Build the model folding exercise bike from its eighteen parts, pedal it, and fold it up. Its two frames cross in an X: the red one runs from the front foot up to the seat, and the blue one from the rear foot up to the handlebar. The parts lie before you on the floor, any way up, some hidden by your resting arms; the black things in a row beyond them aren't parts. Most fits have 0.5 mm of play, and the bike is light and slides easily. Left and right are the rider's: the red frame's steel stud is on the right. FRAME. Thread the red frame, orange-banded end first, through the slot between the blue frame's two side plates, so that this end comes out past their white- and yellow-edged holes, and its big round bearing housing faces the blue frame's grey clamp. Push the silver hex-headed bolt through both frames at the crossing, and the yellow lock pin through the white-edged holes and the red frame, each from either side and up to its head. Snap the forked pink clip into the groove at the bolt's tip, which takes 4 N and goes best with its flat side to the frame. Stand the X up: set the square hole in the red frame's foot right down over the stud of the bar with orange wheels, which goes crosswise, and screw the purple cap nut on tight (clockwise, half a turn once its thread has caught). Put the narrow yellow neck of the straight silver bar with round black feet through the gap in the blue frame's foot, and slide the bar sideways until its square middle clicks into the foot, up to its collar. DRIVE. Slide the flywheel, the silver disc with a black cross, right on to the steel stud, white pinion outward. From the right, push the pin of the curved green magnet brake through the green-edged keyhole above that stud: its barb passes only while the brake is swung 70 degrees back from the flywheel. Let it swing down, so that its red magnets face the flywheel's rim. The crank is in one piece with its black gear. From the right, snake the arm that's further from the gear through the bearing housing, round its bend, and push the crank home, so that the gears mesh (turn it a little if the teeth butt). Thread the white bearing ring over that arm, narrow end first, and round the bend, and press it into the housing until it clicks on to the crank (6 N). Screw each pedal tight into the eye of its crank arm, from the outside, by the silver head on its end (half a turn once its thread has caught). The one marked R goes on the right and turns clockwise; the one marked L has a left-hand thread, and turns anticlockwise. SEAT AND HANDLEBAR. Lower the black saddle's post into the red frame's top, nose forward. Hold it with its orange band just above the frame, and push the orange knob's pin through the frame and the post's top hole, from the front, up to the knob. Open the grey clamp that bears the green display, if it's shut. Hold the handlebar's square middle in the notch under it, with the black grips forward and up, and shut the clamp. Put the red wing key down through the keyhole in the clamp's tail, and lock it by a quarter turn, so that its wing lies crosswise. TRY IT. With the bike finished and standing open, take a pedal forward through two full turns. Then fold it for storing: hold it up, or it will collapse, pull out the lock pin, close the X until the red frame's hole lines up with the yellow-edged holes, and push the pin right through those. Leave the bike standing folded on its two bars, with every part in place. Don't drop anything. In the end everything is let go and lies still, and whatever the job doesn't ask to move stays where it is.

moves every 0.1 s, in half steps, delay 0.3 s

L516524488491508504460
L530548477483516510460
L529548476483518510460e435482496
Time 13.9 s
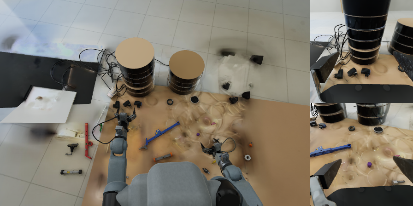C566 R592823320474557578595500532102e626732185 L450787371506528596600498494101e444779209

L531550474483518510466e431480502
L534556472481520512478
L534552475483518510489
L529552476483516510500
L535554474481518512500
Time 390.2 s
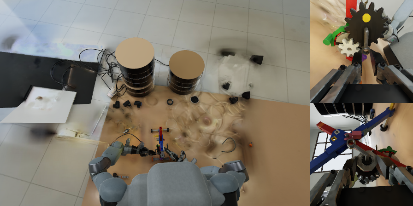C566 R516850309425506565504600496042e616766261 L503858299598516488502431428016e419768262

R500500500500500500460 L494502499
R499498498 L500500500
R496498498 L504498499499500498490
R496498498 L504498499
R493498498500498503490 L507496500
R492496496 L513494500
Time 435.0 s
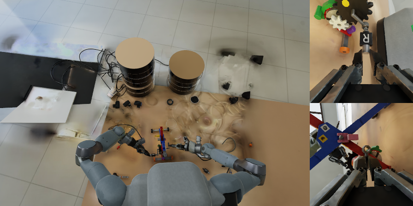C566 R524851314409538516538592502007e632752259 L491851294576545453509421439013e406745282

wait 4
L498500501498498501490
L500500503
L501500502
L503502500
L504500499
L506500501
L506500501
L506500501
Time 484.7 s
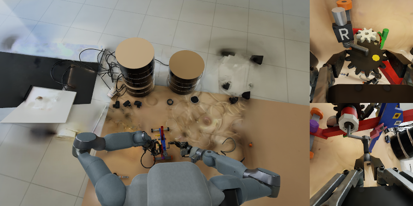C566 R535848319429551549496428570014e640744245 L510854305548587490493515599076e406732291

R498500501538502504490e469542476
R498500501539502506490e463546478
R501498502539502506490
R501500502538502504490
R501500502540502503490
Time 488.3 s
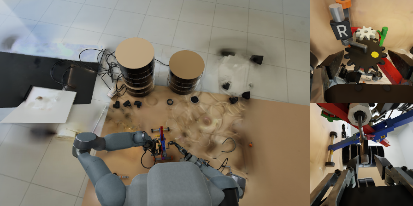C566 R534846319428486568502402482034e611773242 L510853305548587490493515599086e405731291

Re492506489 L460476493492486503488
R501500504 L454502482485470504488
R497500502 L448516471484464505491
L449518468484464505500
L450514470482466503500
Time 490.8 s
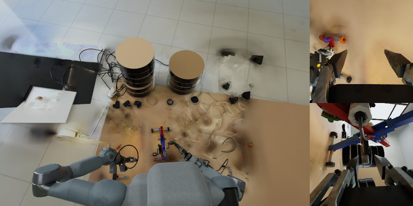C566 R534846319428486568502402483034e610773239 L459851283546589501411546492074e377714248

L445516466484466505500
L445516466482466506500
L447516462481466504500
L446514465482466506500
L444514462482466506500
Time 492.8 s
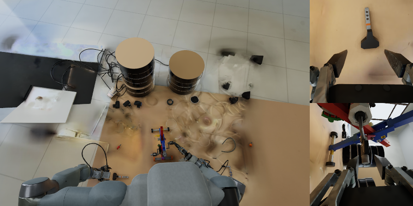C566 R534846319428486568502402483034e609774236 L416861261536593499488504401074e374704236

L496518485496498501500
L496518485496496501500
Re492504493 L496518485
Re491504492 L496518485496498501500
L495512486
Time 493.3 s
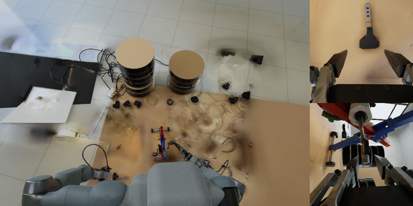C566 R534846319428486568502402483034e608774236 L416865261536593499492502400074e375708238

L493506488e501506492
R498502497 L495504486e500502490
R498502497 L494502489
L492502489
L492502489
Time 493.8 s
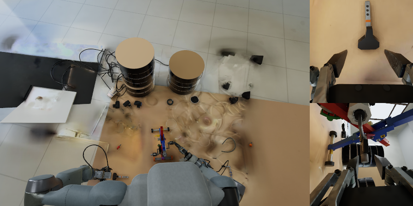C566 R535846320428486568502402482034e608774235 L417868260536593499494501400074e375710239

L492502489
L492502489
L493502490
L496500491
L498500494
L498500494
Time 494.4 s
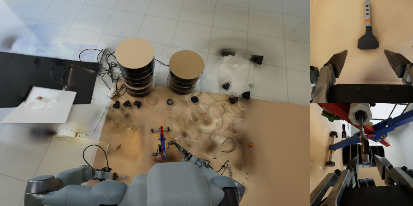C566 R534846319428486568502402483034e608774235 L417868260536593498494501400074e375710238

L499500496
L501500494
L499500496
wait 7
L508518497502498499492
L516530495502496499492
L521532492499498498494
L514526495
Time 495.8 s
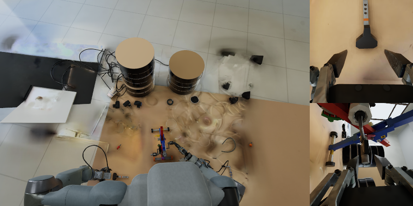C566 R534846319428486568502402483034e608774235 L416869259536593498494501400073e375711238

L507522500
L506520501
L507518502
L506514501
L506512501
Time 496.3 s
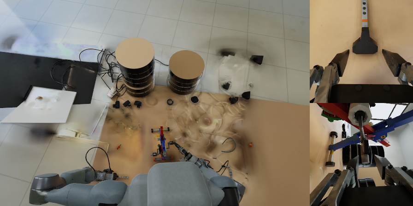C566 R534846319428486568502402483034e608774235 L419875257536593499495500400066e377716241

L507514502
L507512502
L504508502
L501504502
L504502502
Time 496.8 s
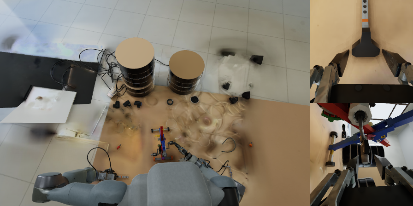C566 R534846319428486568502402483034e608774235 L420878257536593499495500400066e377719242

L504502502502498499460
L504502502502498499460
L503502500500500500460
L503502500500500500460
L503502500500500500460
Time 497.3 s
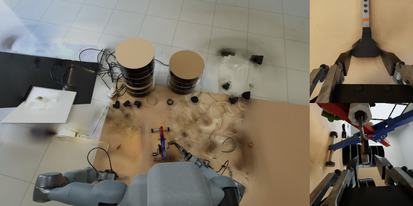C566 R534846319428486568502402483034e608774235 L420879258536593499495501400055e377720242

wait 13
R520504480 L503472500
R542506459498500501500 L503442500
R556514448 L504424505
R542512469 L507450510
R513494488486500498500 L518454521503504500490
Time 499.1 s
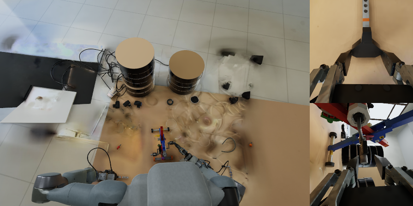C566 R536846317428485568503402482034e609774234 L420875257536593499495500400055e377717241

R496478495476500498500 L524444529504508502490
R487462490474498499500 L530434540507510502490
R480458493476496501500 L536438545508512504490
R478458497477498502500 L542440549508514504490
R479460498477498502500 L544442549508514504490
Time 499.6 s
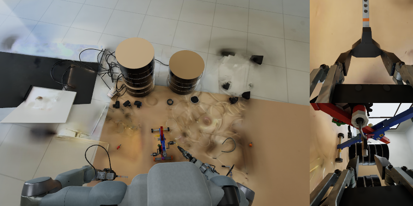C566 R541846311428496569500400495034e618767228 L422861259534594498492501400055e375706236

R485472496486498501500 L528462534507508502490
R487472500486498501500 L530464533506508501490
R484474499477498500500 L529456538506512505490
R480464497477498500500 L541446554509516506490
R486470498487498500500 L530464537507510502490
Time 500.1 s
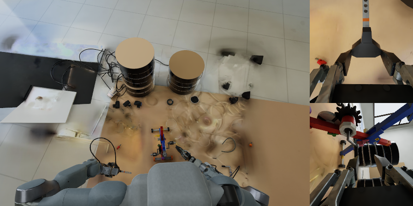C566 R537839310427510567500401515034e629757224 L430850268530595499481505402055e374701232

R486472498486498501500 L529464536507508502490
R487474500477498500500 L532458539506512505490
R480464500476498501500 L544448552508516504490
R484472499487498500500 L530466537507510502490
R486474498487498500500 L532466539507510502490
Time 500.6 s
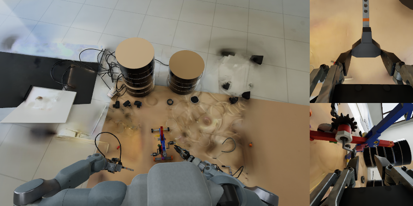C566 R534835310427524564498406533034e636749224 L436840276525597500471508405055e374700232

R488476497478498497500 L534460542506514505490
R481464502476498498500 L546448555511518504490
R485470504486498501500 L531466534507510502490
R487472502487498500500 L531468534507510502490
R487474500479498498500 L534462542506514505490
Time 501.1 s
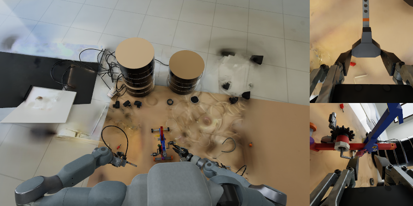C566 R530829309426537557496414551034e641741226 L444831285520598502459511409055e374702235

R480462503477498500500 L546452555509518506490
R488472507487498500500 L530468537508510504490
R486474505487498500500 L530468537507510502490e504526519
R487476500479498498500e505492506 L535464544506514505490e508534531
R481462504479498498500 L549456556511518504490
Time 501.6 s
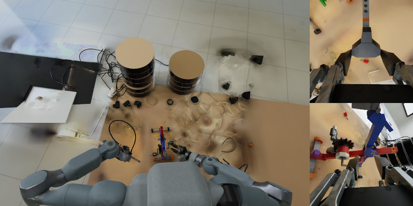C566 R526823308426547548495425566034e644737230 L452822295516599505449513415055e375707241

R489472508489500498500 L531470534507512502490
R476494515496500501500 L529470536507510502490
R463516518492500499500 L534466545508514507490
R454520522490500500500 L546458558510518507490
R472512519 L529472538507512502490
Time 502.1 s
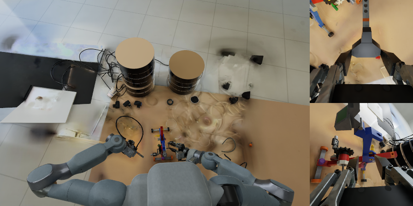C566 R522818308426554540493435576034e645736232 L459815303513599508439514422055e377713250

R493506510 L527474540507510502490
R502506503 L533470548508514507490
R503504500 L546462558510518507490
R503504500 L528474537506512505490
L529476538506512505490e521484554
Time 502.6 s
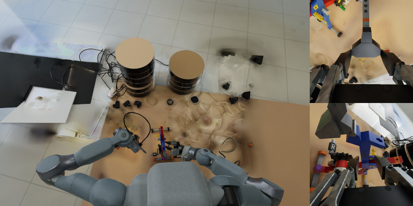C566 R515820311426556537493439579034e640745233 L467808313508599512429514431055e381718261

L536474548508516507490e530476570
L542466559510518507490
L523478538506510505490
L526480538506512505490
L535478546506516508490e538462564
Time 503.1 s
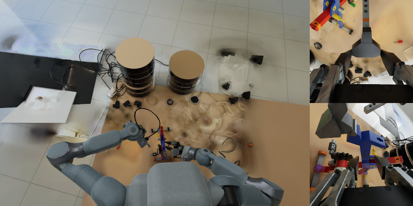C566 R515821311426556537493439579034e640745233 L477801324505598517420514442055e389718277

L546472558509518508490e547448575
L522480543508512507490
L524482539506512505490
L536482548508516507490
L547476560509520508490e554444559
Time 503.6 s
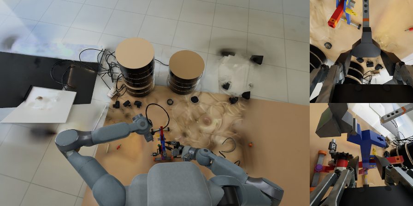C566 R515821311426556537493439579034e640745233 L485796334502597522412512454055e398712292

L526484538506512505490e536436541
L521482544509512508490
L532486549507516510490
L547480560509518508490
L526486541506510505490e538452527
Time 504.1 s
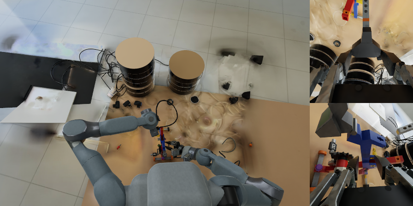C566 R515821311426556537493439579034e640745233 L494793344500596528406509466055e407703302

L527490540506512505490e542444526
L527490550509514508490
L533492548508514507490
L526494538506512505490
L518494527505506504490e528468511
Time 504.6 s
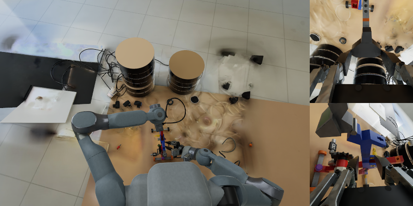C566 R515821311426556537493439579034e640745233 L503790355498594533402505480055e418695310

L514504512502504503490e526468511
L508510507502504503490
L508516501501504502490
L510514500503504500490
L509512498e515490506
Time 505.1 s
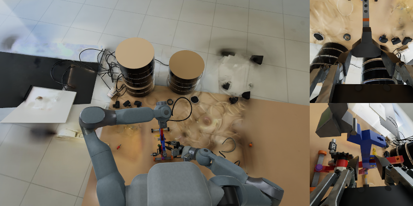C566 R515821311426556537493439579034e640745233 L508790361497593537401502488055e427691314

L509512498501504502490e516488505
L508508501
L508508501501504502490
L504504499
L502502499
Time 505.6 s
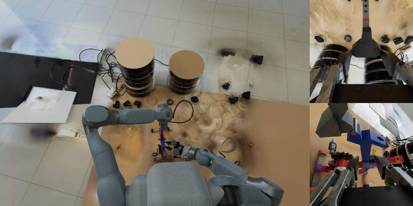C566 R515821311426556537493439579034e640745233 L510794361497592538400501491055e430690315

hold
hold
R491506504
R483512508
R480512507
R485512506
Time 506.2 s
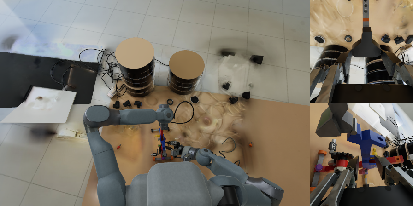C566 R515821311426556537493439579034e639746233 L511795361497592539400500492055e431690315

R488510507
R491508504
R491506504
R488508504
R490506503
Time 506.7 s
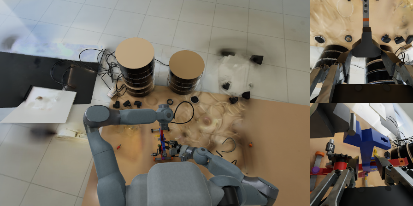C566 R512824313426556537493439579034e636750234 L511795361497592539400500492055e431690315

R491504502
R496502501
hold
R498500501500500500466
R498500501500500500466
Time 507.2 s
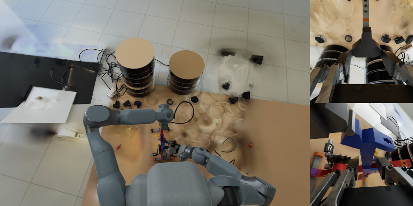C566 R510825314426556537493439579034e635752235 L511795361497592539400500492055e431690315

R497500500500500500478
R497498500500500500484
R498498501500500500483
R498498501500500500483
hold
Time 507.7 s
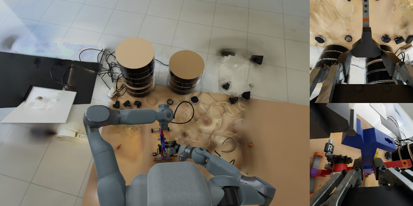C566 R510825314426557537493440579018e635752235 L511795361497592539400500492055e431690315

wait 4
L500504500
L500506500
L499506498
L499506498
L499506498500498500490
L499506498
L497506500
L489506498502492493490
L483504498502486486490
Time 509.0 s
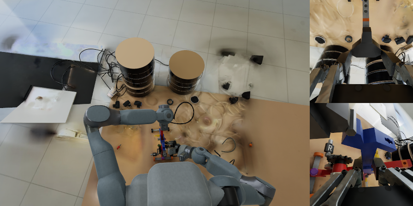C566 R510825314426557537493440579018e635752235 L511796361497592539400500492055e430691315

L477504492500486483490
L480502493501486482490
L478504494501486482490
L480504493501486482490
L486504495500492490490
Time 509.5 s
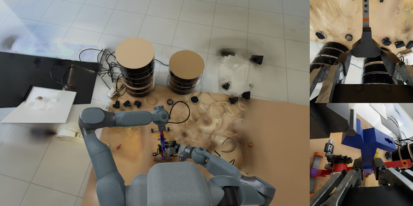C566 R510825314426557537493440579018e635752235 L508797360503592540402510484055e424693313

L495506494
L499504496
L499506496
L498504497
L494502499
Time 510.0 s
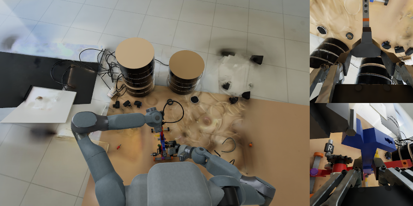C566 R510825314426557537493440579018e635752235 L505798359509591541404519478055e416695308

L496500501500500503490
L497500500499502506490
L504500502500506510490
L510500503498508511490
L512500503498508511490
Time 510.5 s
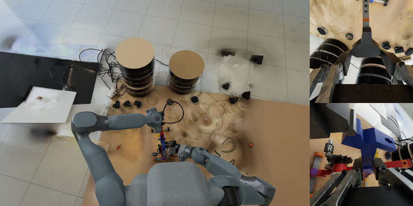C566 R510825314426557537493440579018e635752235 L505798359508591541404518478055e417695309

L511500504498508511490
L512500503500508513490
L510500503500508513490
L512500503498508511490
L511500504498506511490
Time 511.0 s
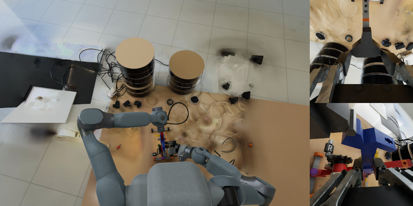C566 R510825314426557537493440579018e635752235 L508798359502592540401509486055e424694313

L510502503500506513490
L511504502500508513490
L503504500500502503490
L494504499
L493506498501494494490
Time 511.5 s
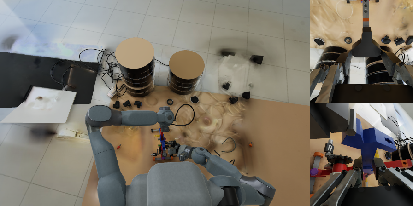C566 R510825314426557537493440579018e635752235 L512798359495592539400498493055e432692316

L494508495501494494490
L496506495
L499504496
hold
hold
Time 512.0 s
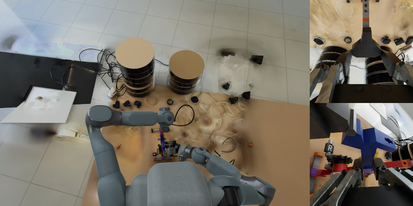C566 R510825314426557537493440579018e635752235 L511799359496592539400499492055e432693316

L500512490
L500524483
L502528479
L501524482
L502518486
L501510492
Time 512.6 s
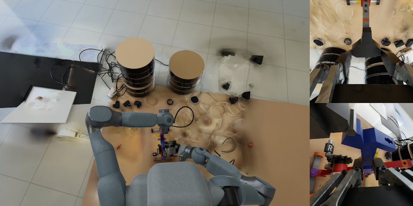C566 R510825314426557537493440579018e635752235 L511802357496592539400500491055e432694316

L502508493
L501510492
L502514489503500500490
L502514489
L503514490
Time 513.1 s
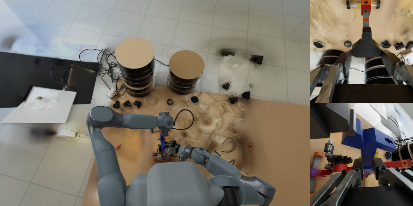C566 R510825314426557537493440579018e635752235 L511806354496592539400500491055e433696316

L502506496
hold
hold
hold
R499500498
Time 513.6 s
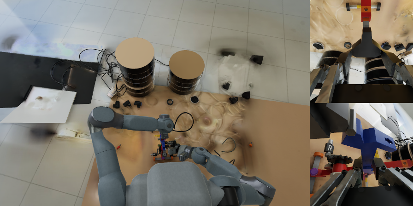C566 R510825314426557537493440579018e635753235 L512808352496592540400500491055e433698316

R497498500
R497498500500500500514
R497498500501500502513
R497498500501500502511
hold
R502504499
R502504499
R502504499
